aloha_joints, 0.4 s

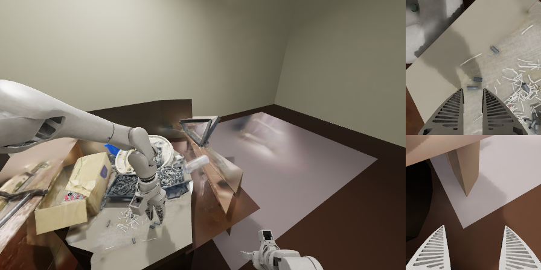R joints -67 0 -1 -101 1 -55 0, 432 -216 -153, 50 2 -87, 1 -100 -2, 119. L joints -50 33 138 -80 41 -47 -23, 484 228 32, 0 0 -100, 28 96 0, 42. Base. Camera 41 23 698, 87 1 -49, 1 -100 0
[-0.864, 0.584, 2.403, -1.396, 0.712, -0.813, -0.401, 0.35, -1.165, 0.003, -0.011, -1.766, 0.014, -0.952, 0.001, 0.99, 0.000, 0.000, 0.000]

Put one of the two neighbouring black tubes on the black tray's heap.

[-0.841, 0.586, 2.407, -1.403, 0.725, -0.789, -0.401, 0.29, -1.165, 0.003, -0.011, -1.766, 0.014, -0.952, 0.001, 0.99, 0.000, 0.000, 0.001]
